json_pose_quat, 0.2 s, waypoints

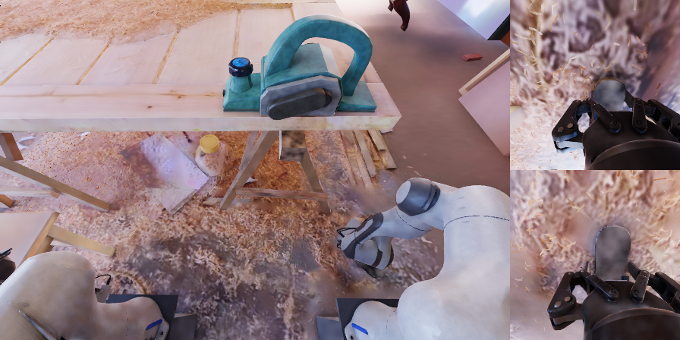R 314 -505 5, 0 0 -100, 71 -70 0, 88. L 38 739 8, -1 11 -99, -100 4 2, 68. Camera 58 -1 1151, 55 1 -84, 1 -100 -1
{"right": {"position": [0.314, -0.505, 0.005], "rotation": [0.002, -0.922, -0.387, 0.001], "gripper": 0.088}, "left": {"position": [0.038, 0.739, 0.008], "rotation": [0.035, -0.691, 0.721, 0.046], "gripper": 0.068}}

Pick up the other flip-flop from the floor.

{"right": {"position": [0.314, -0.505, 0.007], "gripper": 0.047}, "left": {"position": [0.044, 0.749, 0.014], "rotation": [0.049, -0.688, 0.723, 0.042], "gripper": 0.028}}
